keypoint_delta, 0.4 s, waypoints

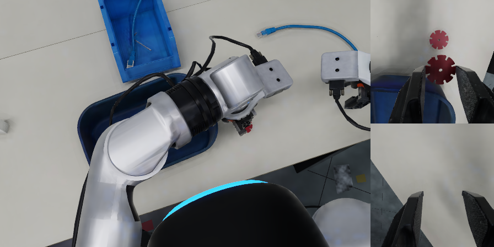R 300 623 249, -10 100 0, 13 1 99, 41. L 93 605 203, 21 97 8, 47 -3 -88, 31. Camera 693, 0 96 30, 100 0 0

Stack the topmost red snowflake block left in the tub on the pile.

R500500500500500505499500496 L506521505501499506513497499
